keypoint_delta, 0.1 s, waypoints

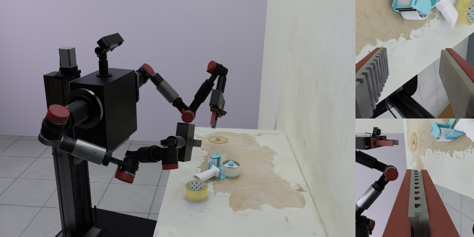R 59 624 1437, 31 37 87, -13 93 -35, 0. L 175 690 1808, -22 75 -62, -25 -66 -71, 35. Base. Head 0 50. Camera 869, 0 34 94, 100 0 0

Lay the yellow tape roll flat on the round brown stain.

R501502502502483508495528489 L500500500501503503499497497 B500500500 E500499
